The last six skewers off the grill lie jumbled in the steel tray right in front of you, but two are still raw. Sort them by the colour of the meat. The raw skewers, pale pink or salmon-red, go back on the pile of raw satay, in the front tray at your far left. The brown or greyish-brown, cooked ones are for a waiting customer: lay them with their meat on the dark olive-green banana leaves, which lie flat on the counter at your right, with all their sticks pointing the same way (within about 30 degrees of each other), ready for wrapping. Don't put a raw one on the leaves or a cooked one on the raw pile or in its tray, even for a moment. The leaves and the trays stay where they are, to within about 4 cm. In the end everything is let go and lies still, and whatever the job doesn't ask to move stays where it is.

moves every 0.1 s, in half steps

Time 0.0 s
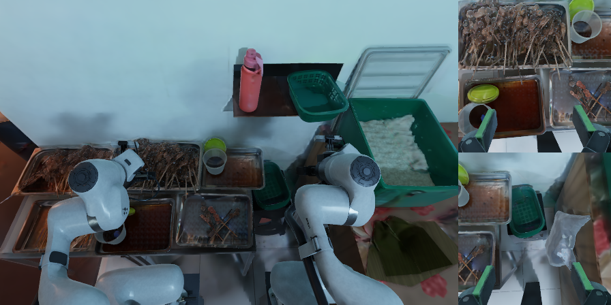C556 R578696366500586550600500500090e565656215 L420700363500588548600499501091e438654214

R496504500500500500460
R490510498500500500460
R472528497498498501460
R454544495496498500460
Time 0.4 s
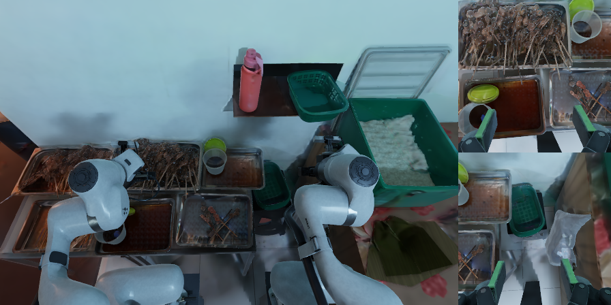C556 R577698366500587549600499501065e565656215 L420700363500588548600499501091e438654214

R422570492491494500464
R397588490489492501473
R381598490487490501483
R378602492487490501492
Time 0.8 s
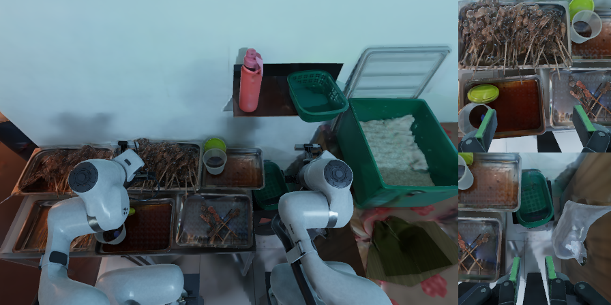C556 R564710363499590543600498506033e567655216 L420700363500588548600499501091e438654214

R395588497488492503500
R412574500490492502500
R431558503492494501500
R438548504494496501500
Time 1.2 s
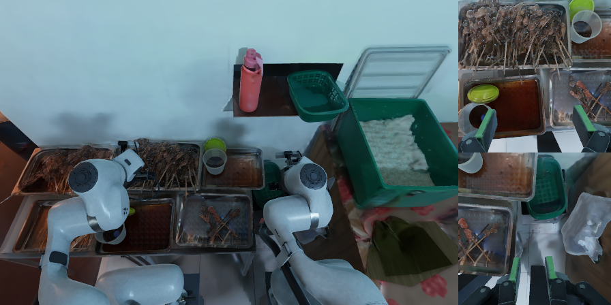C556 R552721362497593537599499511034e571651220 L420700363500588548600499501091e438654214

R424558502492496501500
R407572498489494501500
R381596495485490500500
R365614493480488500500
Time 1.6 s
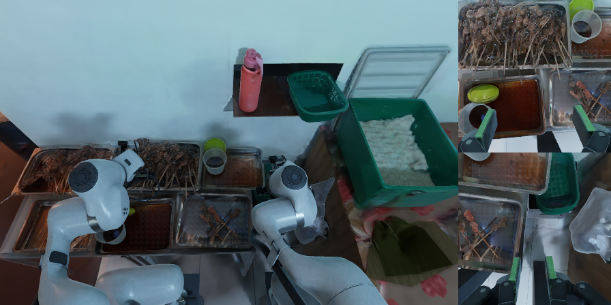C556 R540730361497595532599498515034e571645228 L420700363500588548600499501091e438654214

R354626492478488499500
R349632492475488498500
R345634493475488498500
R341632498473488499500
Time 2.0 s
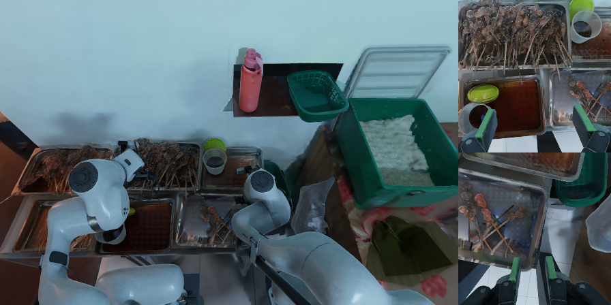C556 R521748357497597522597497523034e567634247 L420700363500588548600499501091e438654214

R339634499473488499500
R336636498473488499500
R339638499473488499500
R343640499474488496500
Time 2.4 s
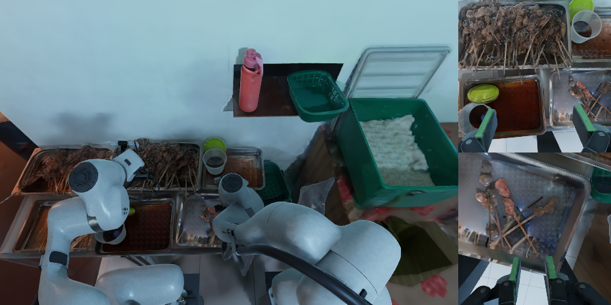C556 R500766354499599511595497531034e556628275 L420700363500588548600499501091e438654214

R362630506477490497500
R376620508478492499500
R400604512485498500500
R415590512490500502500
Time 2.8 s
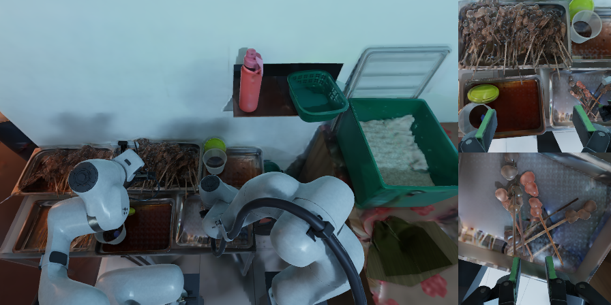C556 R485782353501600501593499536034e547633301 L420700363500588548600499501091e438654214

R436572509
R451560507
R467540509
R478522510
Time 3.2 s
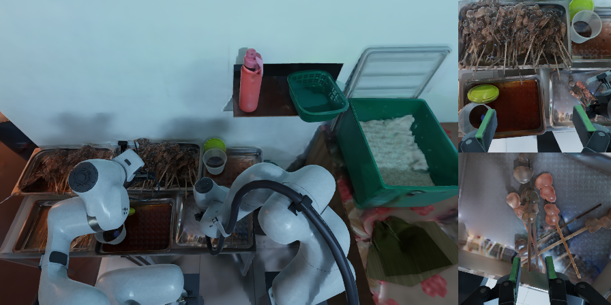C556 R479791353501600498593500536034e542638312 L420700363500588548600499501091e438654214

R485508511
R490500511
R492498510
R493500510
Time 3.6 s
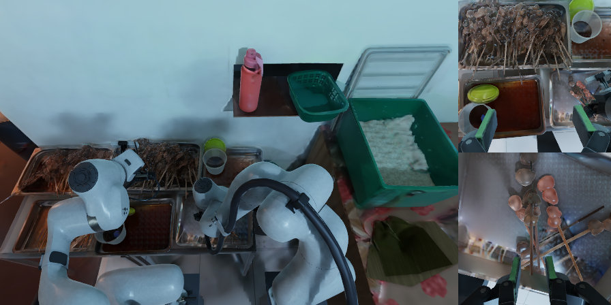C556 R478791354500600498593500536034e542639313 L420700363500588548600499501091e438654214

R494500507
R495500504
hold
hold
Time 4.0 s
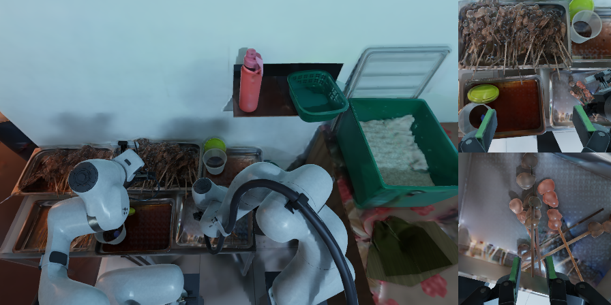C556 R477791354500600500593500536034e541639313 L420700363500588548600499501091e438654214

hold
hold
R500518500
R498532501
R497546499
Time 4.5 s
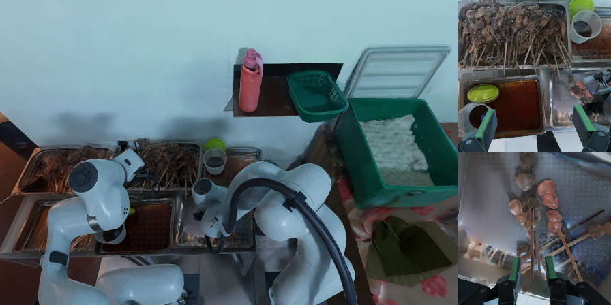C556 R478793355500600500593500536034e540640315 L420700363500588548600499501091e438654214

R497556499
R496554500
R496548500
R494538501
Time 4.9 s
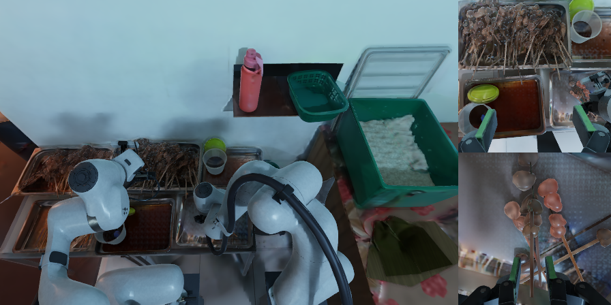C556 R478801354500600500593500536034e537645319 L420700363500588548600499501091e438654214

R495530502
R496522502
R497518503
R499510503
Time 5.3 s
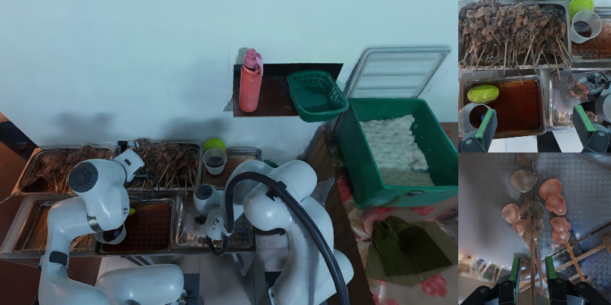C556 R478804354500600499593500536034e535647322 L420700363500588548600499501091e438654214

R498504501
R498500501
hold
hold
hold
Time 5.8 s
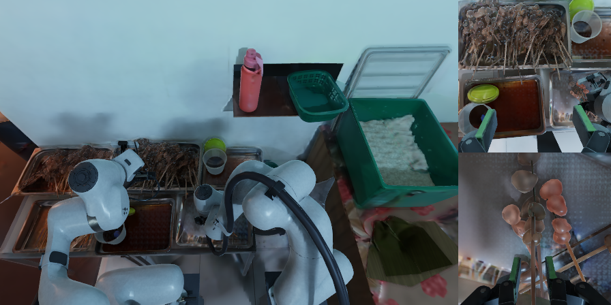C556 R477805354500600499593500536034e534648322 L420700363500588548600499501091e438654214

R499498503502502499466
R500498500502502499466
R500498500500500500468
R500498500500500500478
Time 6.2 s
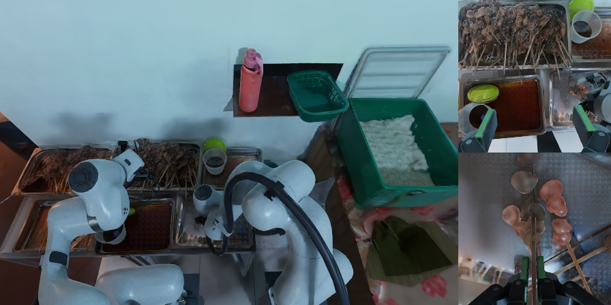C556 R477805354500600500594500535009e534648322 L420700363500588548600499501091e438654214

R500498500500500500487
R500498500500500500494
R502498499500500500494
R502498499500500500495
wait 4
R502486499
R502474499
R502442499
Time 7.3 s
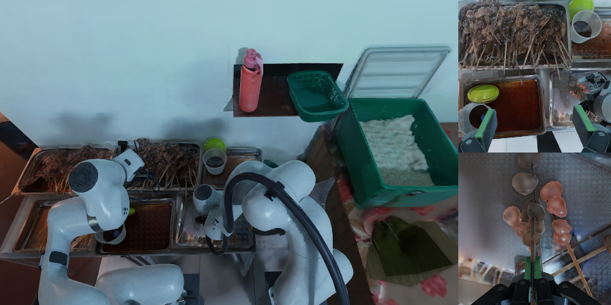C556 R476804355500600501594500535005e535647321 L420700363500588548600499501091e438654214

R504412498
R509388496
R518376492
R525372488
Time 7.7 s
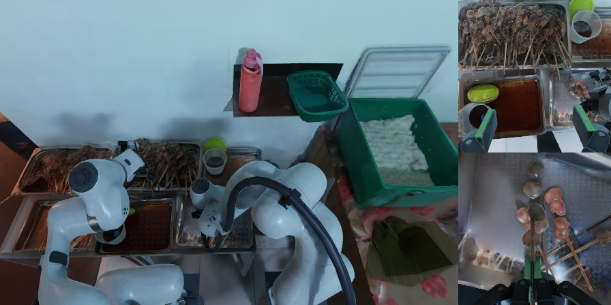C556 R474791356498600501594501533005e540641314 L420700363500588548600499501091e438654214

R528374485498496496495
R529410482498496496495
R529446482498496495495
R527478481496496495495
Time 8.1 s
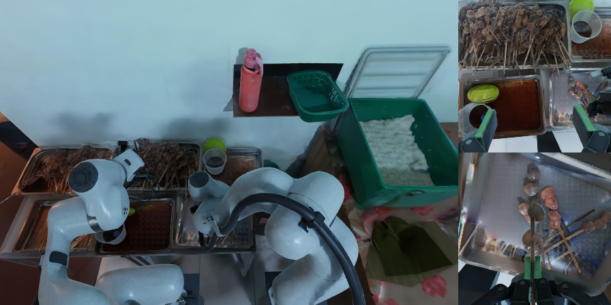C556 R475777357499600503594500533005e545634304 L420700363500588548600499501091e438654214

R523496483494496496495
R518502485495496498495
R516500486495496498495
R511498491
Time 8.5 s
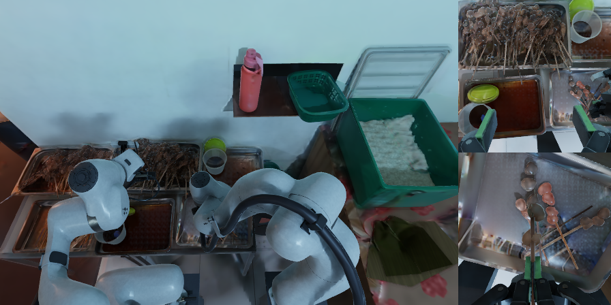C556 R476778355500600501594500534005e545634303 L420700363500588548600499501091e438654214

R507496492
R503494497
R502494499
hold
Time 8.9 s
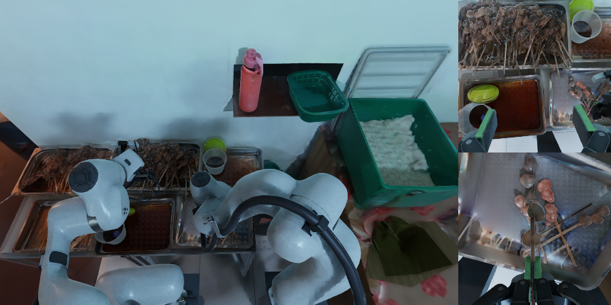C556 R477777354500600500594500535005e546633302 L420700363500588548600499501091e438654214

hold
hold
hold
hold
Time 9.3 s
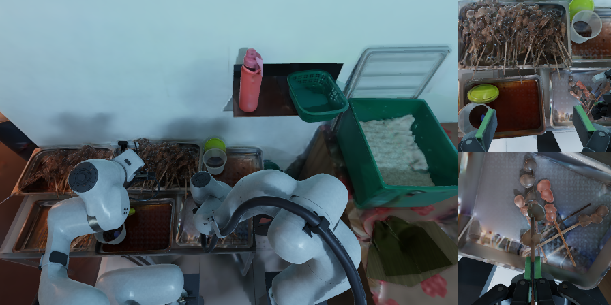C556 R477777354500600500594500535005e546633302 L420700363500588548600499501091e438654214

R509500500 L500500500500500500460
R518496501 L500500500500500500460
R529492500 L500500500500500500460
R538486500 L500500500500500500460
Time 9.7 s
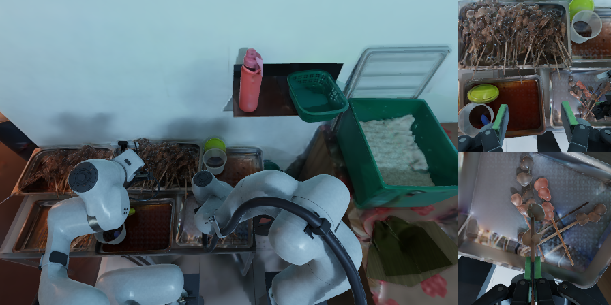C556 R480777354500600499594500535005e547633300 L420700363500588548600499501062e438654214

R565474499 L500500500500500500468
R591464498504500500495 L500500500500500500477
R631450498509500500495 L500500500500500500487
R659438498512500501495
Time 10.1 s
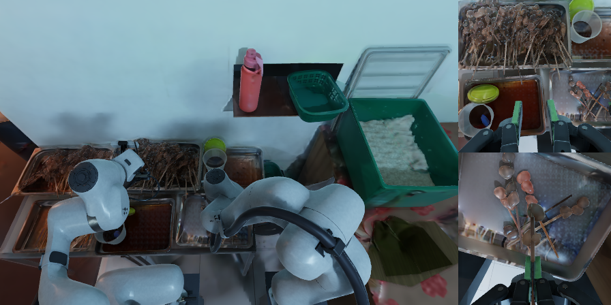C556 R492773354499600499594501535005e551630291 L420700363500588548600499501034e438654214

R680428499514500502495
R691422499516500501495
R691418499517500503495
R688418498517502503495
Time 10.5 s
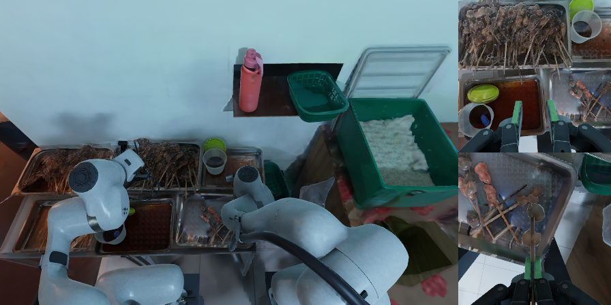C556 R519764355498600504594500534005e559628269 L420700363500588548600499501034e438654214

R683418496517502503495
R678418496515500504495
R676418497515500504495
R680418499516498501495
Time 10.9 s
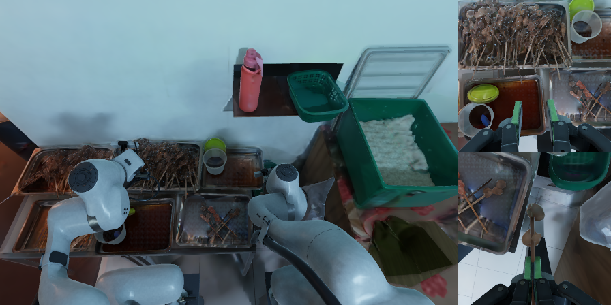C556 R546753355495599509595502532005e565634246 L420700363500588548600499501034e438654214

R679418498516498501495
R679418493516500501495
R677416488515500500495
R677416483513500500495
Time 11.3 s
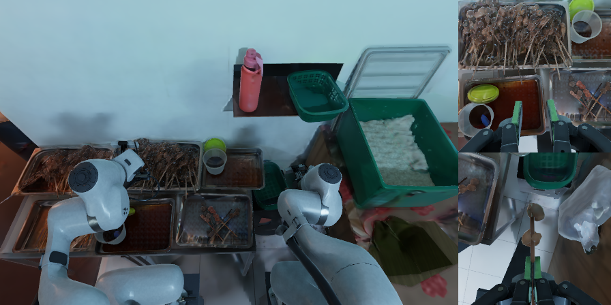C556 R572742354493598516595502531005e563642230 L420700363500588548600499501034e438654214

R674414471513500499495
R675410464511500499495
R674412447511500499495 L510512498
R673416430511502499495 L521524497
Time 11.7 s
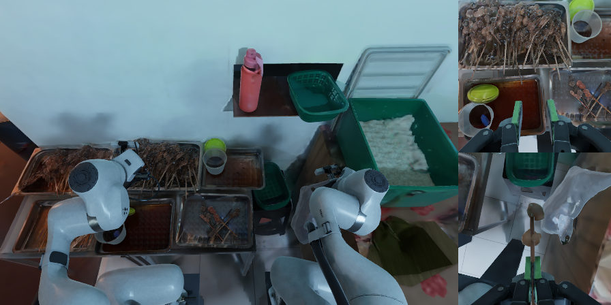C556 R595731348491597522595501532005e557649222 L420701363500588548600499501034e439654214

R667428409509502500495 L545554493496492500500
R661438391508502499495 L568576491491484500500
R657456378508502499495 L599604486488474497500
R656470370508504499495 L618622484483468497500
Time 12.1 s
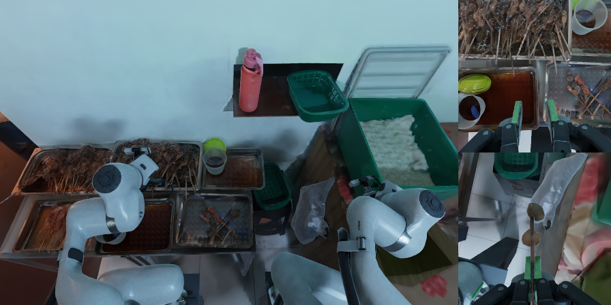C556 R616723332490595528595501531005e551655218 L429712361496591542600500509034e441654214

R659492371508504499495 L618624484485468496500
R664508373506504499495 L611618487485468496500
R674526385504504500495 L611616489484468494500
R684542397503504501495 L616620489483466492500
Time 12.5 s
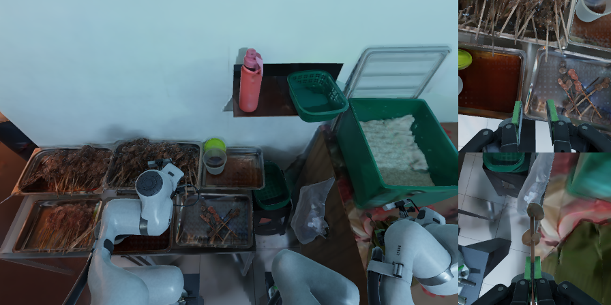C556 R636723315489592537595499530005e550658216 L444730358491594533597501524034e443650219

R695558418499504503495 L628632488480464489500
R707570439498504501495 L637644486477464488500
R710578464493504499495 L643652485476462487500
R709582477490504498495 L646658484475462485500
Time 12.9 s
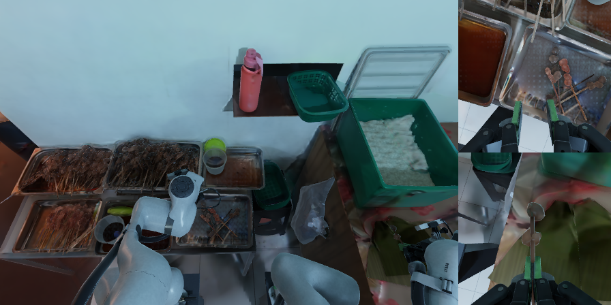C556 R658731307486589544596500530005e565654218 L460750354488597523591501541034e445640234

R698578487488504497495 L652658486475460483500
R688574493489504494495 L654658487473460479500
R675568499489504494495 L644648492475460479500
R667564501490506492495 L634638494475464479500
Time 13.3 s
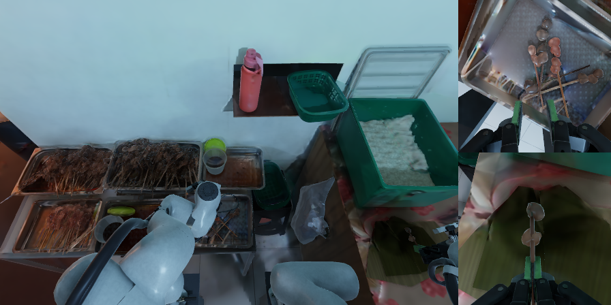C556 R678743309484588545595502530005e587652224 L478771350490599512583502556034e450630261

R650558502490506492495 L612614500480470480500
R637552501489506490495 L597590502482474480500
R613548497489504490495 L587574502486478480500
R596546494488504488494 L580568501487478482500
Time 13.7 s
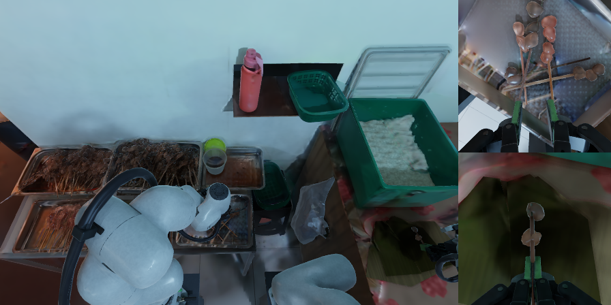C556 R691752312483588545595504530005e602655229 L488785350494600504576502565034e447630291

R577542487490504487494 L577570500491482484500
R565540484490504487494 L572576498492486488500
R557536481492504486494 L562572496494490492500
R554530480492504486494 L551566496496494495500
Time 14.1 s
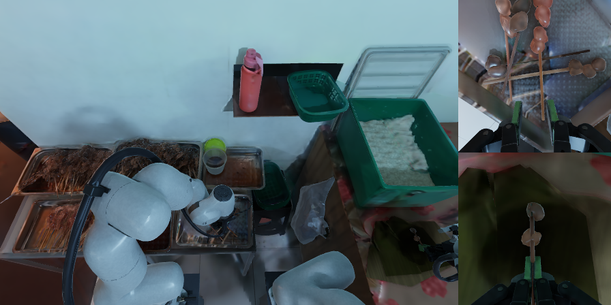C556 R693759313482588544595504530005e607657230 L496795348499600500572501569034e442636311

R553520480492504486494 L538544502
R551510481492504486494 L526524508
R551502481490504487494 L519508513
R551498481490504487494 L513500514
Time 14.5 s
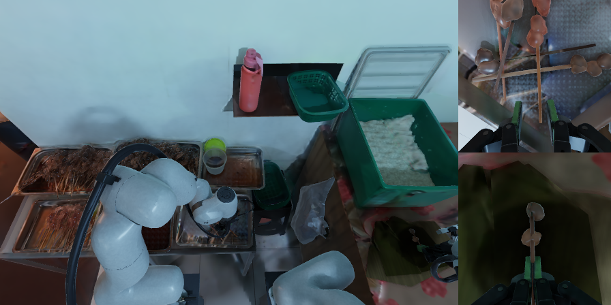C556 R693761313482588545595504530005e608658229 L498800348500600498571502570034e444640318

R552498479490504487494 L510496513
R552498479490504487494 L511496510
R545498482491504489494 L510496507
R529498487492504493494 L506496504
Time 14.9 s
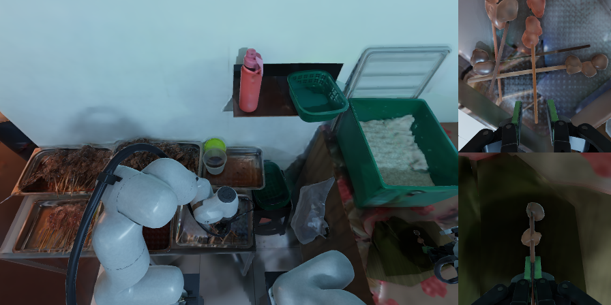C556 R699761311487589543596500529005e609659230 L500799349500600499571500570034e444640318

R514498492494504496494 L502498504
R504500494495502498494
R498500495
R496500495
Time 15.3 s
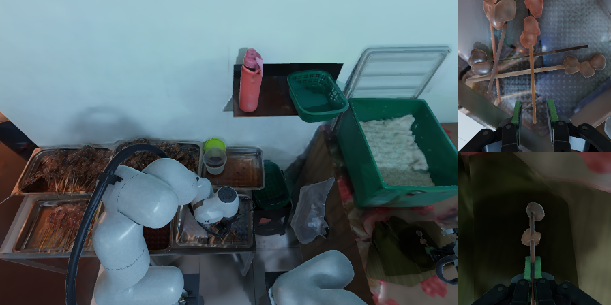C556 R700760311488590541596499529005e609658231 L500799349500600500571500570034e445640318

R495500498
R493502499
R494502501
R492504501
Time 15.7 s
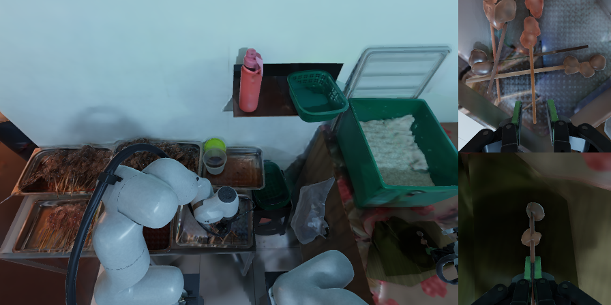C556 R700760310489591540596499528005e609657232 L500799349500600500571500570034e445640318

R492504501
R494502501
hold
hold
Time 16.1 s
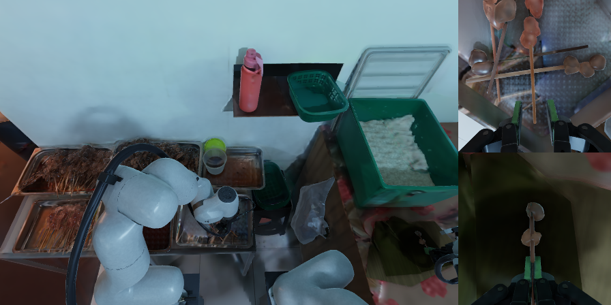C556 R699761311488591540596500528005e609657232 L500799349500600500571500570034e445640318

hold
hold
R500498500500502500522 L497514499
R499496498501502502522 L496532500
R500490500501500502522 L497550499
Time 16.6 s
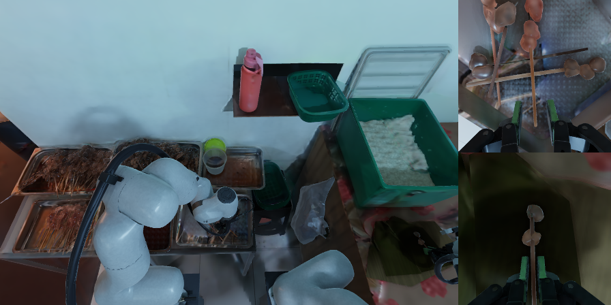C556 R700761311489591540596500528019e609657232 L498800350500600501572499570034e445641318

R500482500500500500513 L502564495
R498456501500500500505 L510568493
R498430501 L514566496
R496402500 L513560499
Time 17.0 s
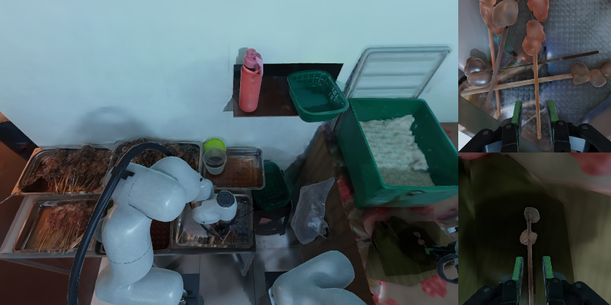C556 R701756311491591541596498527028e607656231 L498807349500600501572499570034e449645323

R490386498 L512554501
R492388497501498506500 L510546502
R494396496501498506500 L509540500
R494420496501498506500 L507532501
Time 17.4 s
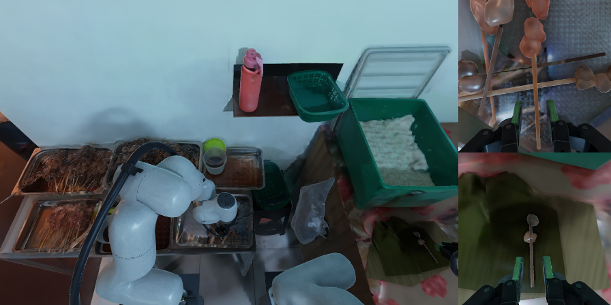C556 R700742311491591540596497527028e602652232 L498811349500600501572499570034e451648326

R495440498501498506500 L506524499
R495460498501498506500 L506520499
R495472498502498505500 L506518499
R495478498503500507500 L504516500
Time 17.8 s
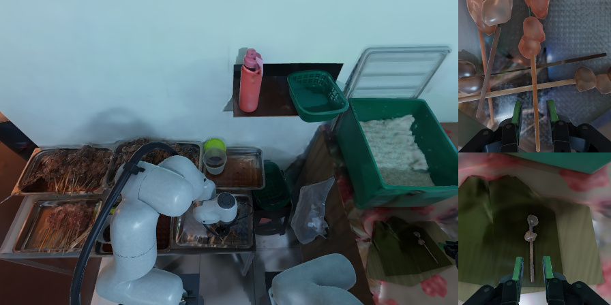C556 R700738311491591540596498527028e601651233 L499812349500600501572500570034e452649327

R495480498503500507500 L504516498
R496480500503498507500 L504516498
R496480500502498505500 L504512498
R498482501 L504508498
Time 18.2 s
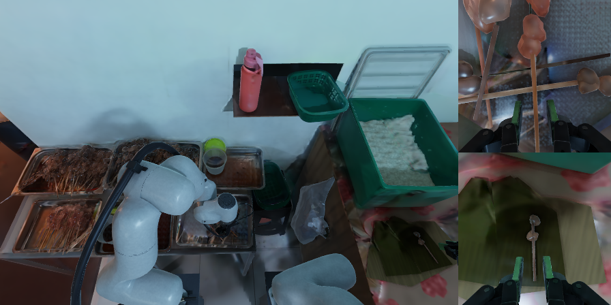C556 R700737310489591540596499527028e601651233 L499814349500600500571500570034e453650329

R499486503
R499494503
L498496501
L498496501
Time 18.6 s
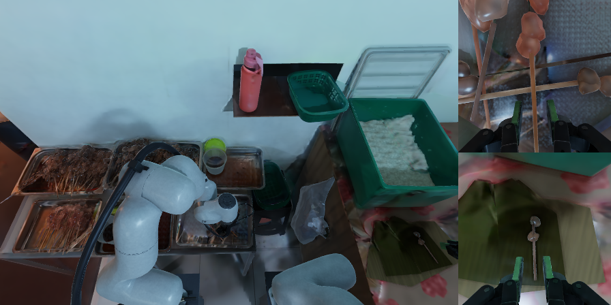C556 R699735310488591540596500527028e601651233 L499814349500600500571500570034e453651329

L498496501
L498496501
L498496501
L498496501
L498496501
L498496501
L498496501500500500466
L498496501500500500466
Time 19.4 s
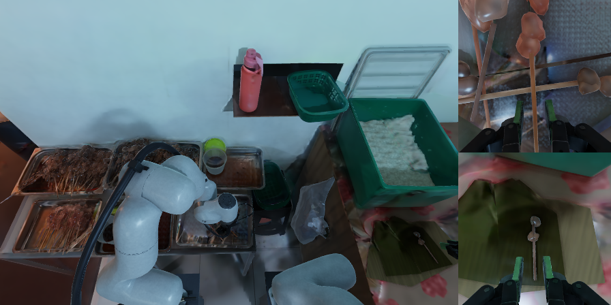C556 R699735310488591540596500528028e601651233 L499814349500600500571500570025e453651329

L498496501500500500470
L498496501500500500481
L497496499500500500491
L497498499500500500495
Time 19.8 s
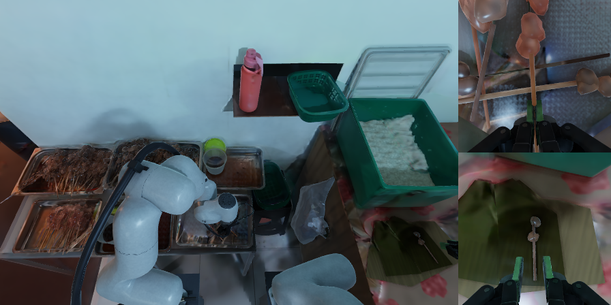C556 R699735310488591541596500528028e601651233 L500814349500600500571500570005e453651329

L497498499500500500495
L497498497
L497498497
L497500497
L497500497
hold
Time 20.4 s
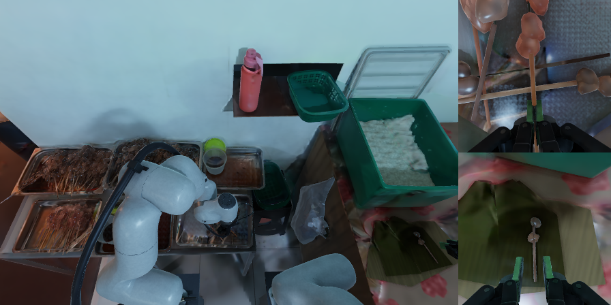C556 R699736311488590541596500528028e601651233 L499814349500600500571500570005e453651329

L499488498
L500476500
L500436500
L500400500
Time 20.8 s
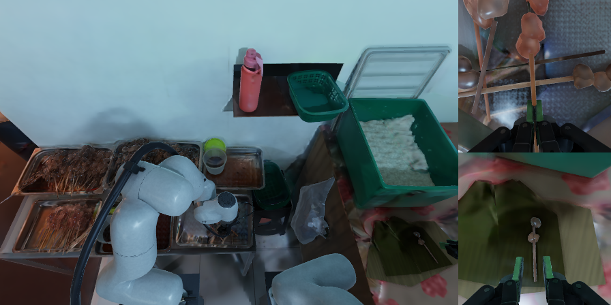C556 R699736311488590541596500528028e601651233 L501810349502600499570499571005e451648326

L491370500
L480356500502504505496
L472350497503506507496
L467352495502506510496
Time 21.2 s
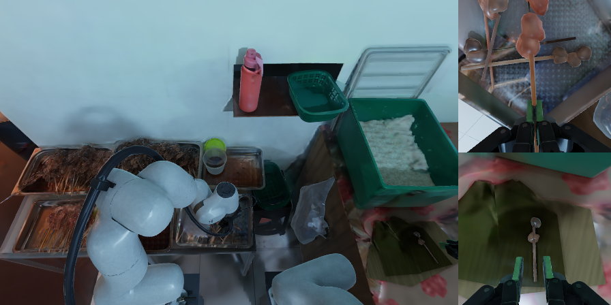C556 R699736311488590541596500528028e601651233 L503791350505600498569498572005e444636310

L466396493503506512496
L469434494505506511496e542464360
L478464495505506511496
L489482496501506508496
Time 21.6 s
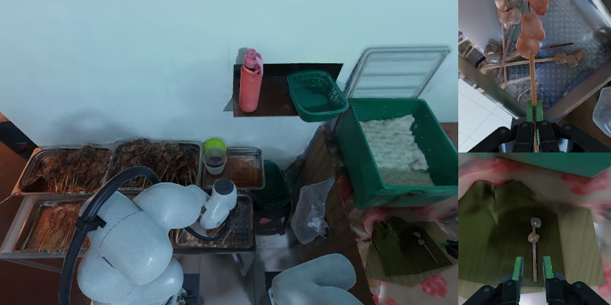C556 R699736311488590541596500528028e601651233 L498781350501600502570498572005e448630291

L503492497497506503496
L513494494496504500496
L515494495496504500496
L515494495
